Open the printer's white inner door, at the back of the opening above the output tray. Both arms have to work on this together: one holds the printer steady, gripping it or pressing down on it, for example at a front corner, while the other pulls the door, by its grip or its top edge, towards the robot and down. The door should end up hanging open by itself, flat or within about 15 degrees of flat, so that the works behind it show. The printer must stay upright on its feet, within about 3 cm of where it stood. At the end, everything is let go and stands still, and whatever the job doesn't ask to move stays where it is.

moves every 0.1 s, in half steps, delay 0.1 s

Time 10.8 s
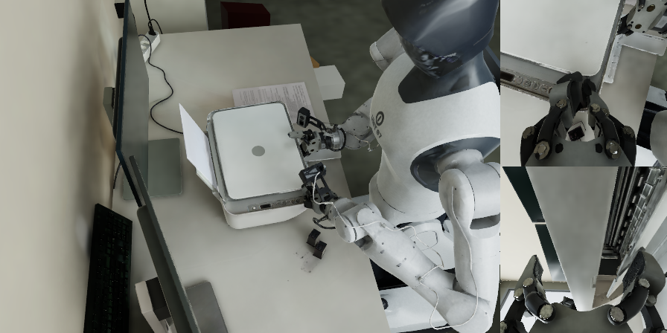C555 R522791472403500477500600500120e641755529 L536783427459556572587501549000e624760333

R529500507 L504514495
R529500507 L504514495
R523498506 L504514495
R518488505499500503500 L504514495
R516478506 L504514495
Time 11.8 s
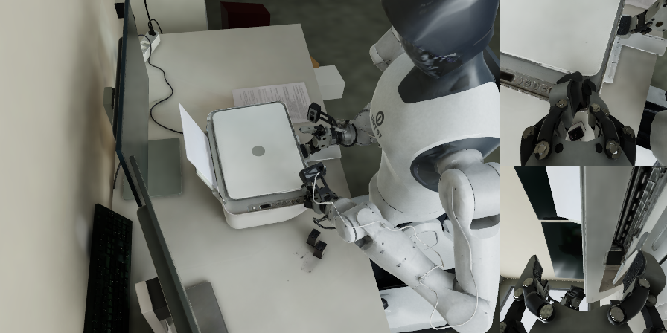C555 R530785474403498477498600499120e646748531 L536783427459556572587501549000e624760333

R477484498 L504514495
R479484497 L504514495
R476494496 L504514495
R471502495 L504514495
R479502497 L504514495
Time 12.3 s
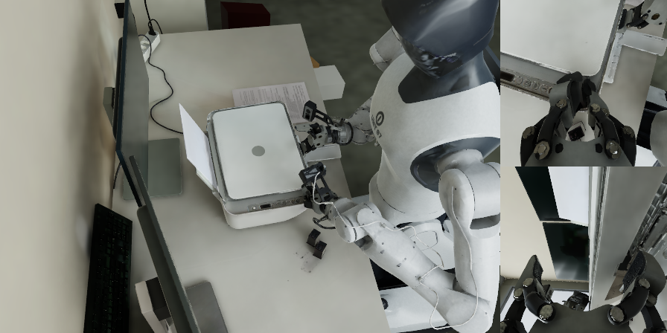C555 R525783473403497477497600499120e644750531 L536783427459556572587501549000e624760333

R489508498 L504514495
R491518497501500497500 L504514495
R496524498503500493500 L504514495
R502524499502500492500 L504514495
R504518499500500493500 L504514495
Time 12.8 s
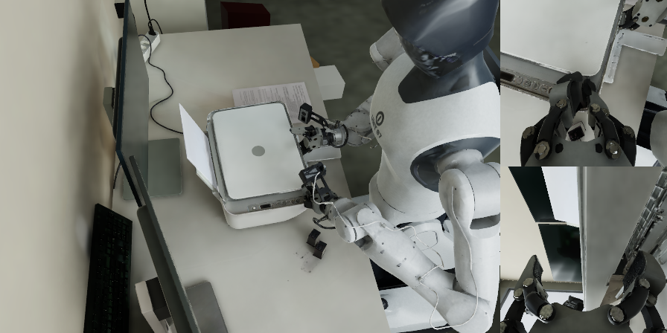C555 R522786473403500477499600501120e642753530 L536783427459556572587501549000e624760333

R504518499501498494500 L504514495
R504520499501498494500 L504514495
R504522499501500494500 L504514495
R504516499 L504514495
R504514499501500497500 L504514495
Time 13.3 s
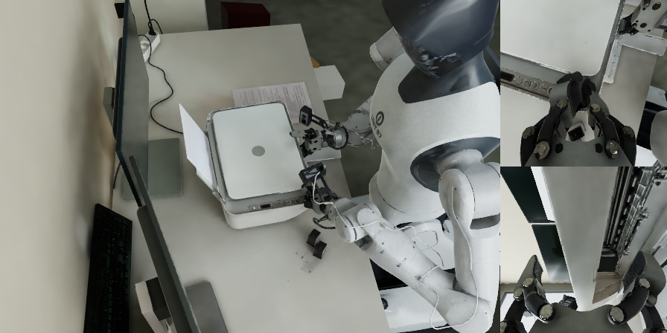C555 R524791473403504477504600501120e642753530 L536783427459556572587501549000e624760333

R503514501 L504514495
R502514499501500497500 L504514495
R502512499 L504514495
R502510499 L504514495
R502510499 L504514495
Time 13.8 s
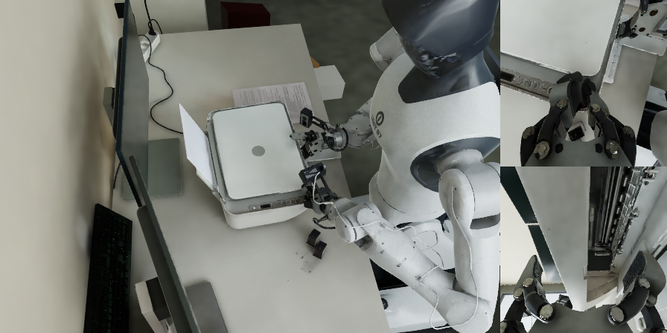C555 R524794473403506477506600502120e642753530 L536783427459556572587501549000e624760333

R500508500501500497500 L504514495
R499508498 L504514495
R499506498 L504514495
R499508498 L504514495
R502508499 L504514495
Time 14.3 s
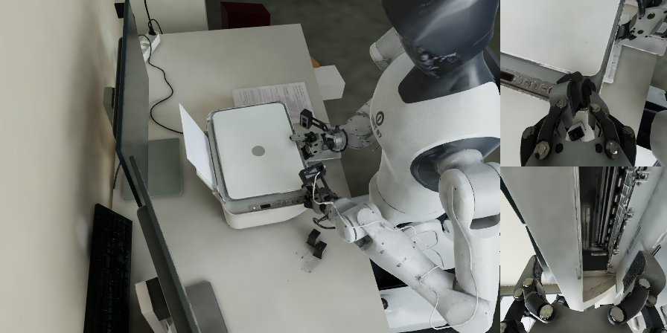C555 R524796473403507477507600502120e642754529 L536783427459556572587501549000e624760333

R502508499 L504514495
R501508497501500497500 L504514495
R501510497 L504514495
R499508498 L504514495
R499508498 L504514495
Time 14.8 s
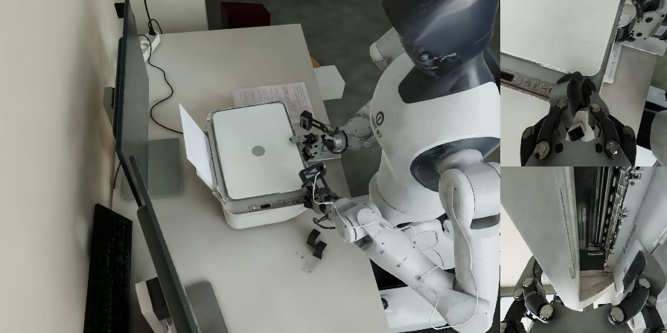C555 R525798473403508477508600502120e642754529 L536783427459556572587501549000e624760333

R499506498 L504514495
L504514495
L504514495
L504514495
L504514495
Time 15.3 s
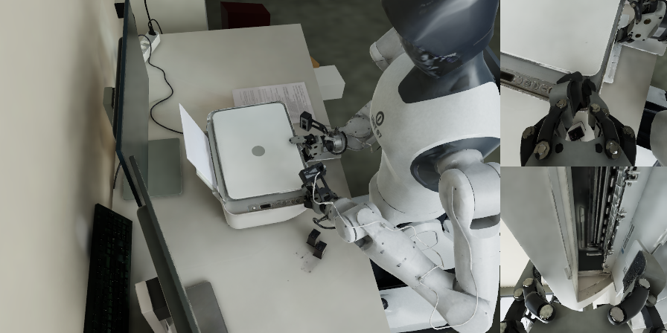C555 R525799473403508477508600502120e642754529 L536783427459556572587501549000e624760333

L504514495
L504514495
L504514495
L504514495
L504514495
L504514495
L504514495
L504514495
L504514495
R508490502 L502502496
R514480503 L501490497
R515476505 L499482498
R517480508 L494476499500500500540
R522484507 L492476495501500502540
R524484508 L491476494499500503540
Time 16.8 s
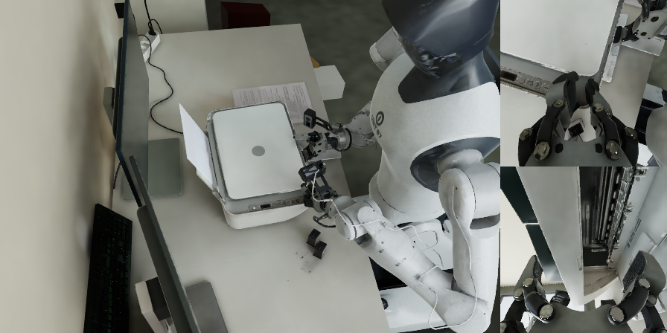C555 R528795473403509477508600502120e644751530 L536781427460558571587499549020e622760333

R524484508 L495480492498500501540
R522486507501500502500 L496480493500500500540
R520486506 L494484494500500500540
R519488507501500502500 L494484494498500501540
R510492505 L495490496498500501534
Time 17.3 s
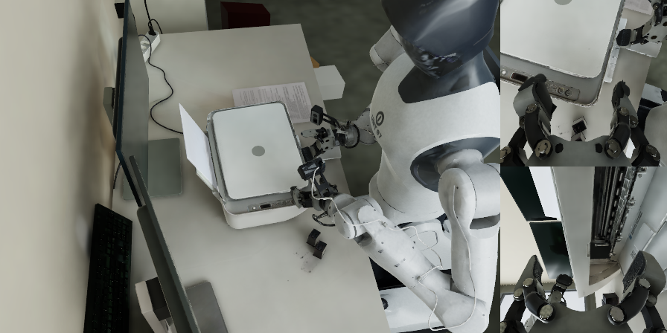C555 R534792474403508477508600502120e648745532 L535776425460558571587500549093e620759332

R509488506 L494488494501500502519
R512476507499500503500 L493486490500498500507
R515472505 L490484488
R515474505 L490482488
R516472506501500502500 L488482486
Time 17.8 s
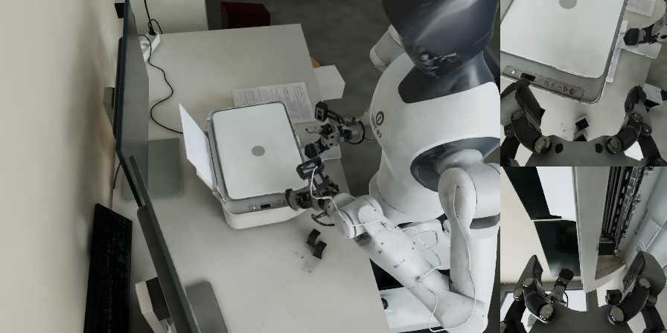C555 R537787475403507477507600501120e650741533 L534773423460558571587500549120e618759331

R516474506 L488482486
R508484505 L493490493
R502494503 L496496498
hold
hold
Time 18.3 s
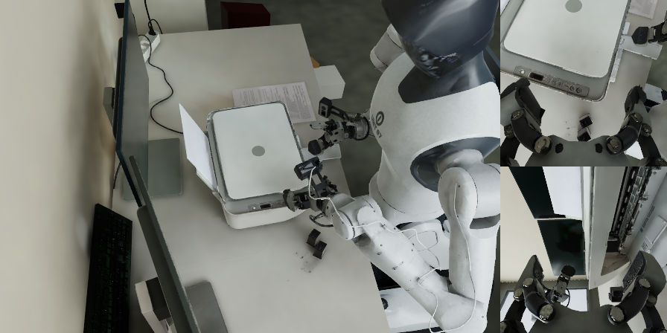C555 R540784476403506477506600501120e651737535 L532771422459558571587500550120e617758330

hold
hold
hold
hold
hold
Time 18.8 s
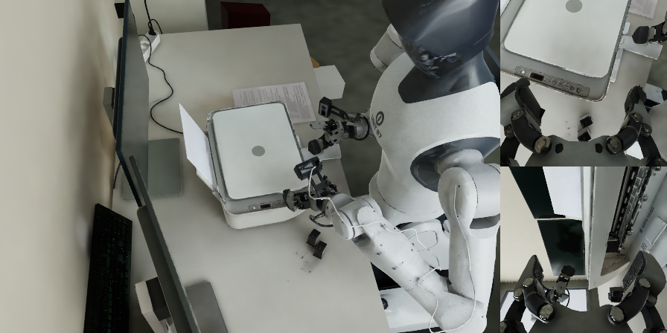C555 R539784476403506477506600501120e651737535 L532770422459558571587500550120e617758330

hold
hold
hold
hold
hold
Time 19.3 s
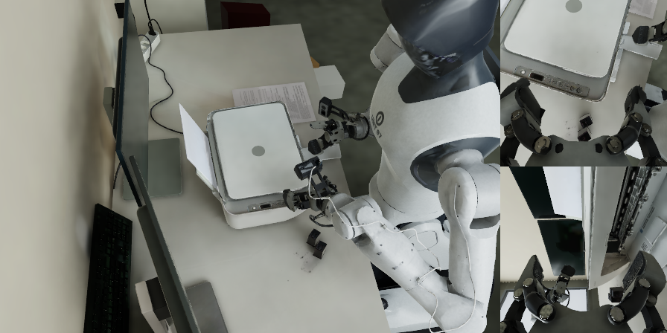C555 R539783476403506477506600502120e651737535 L532770422459558571587500550120e617758330

done
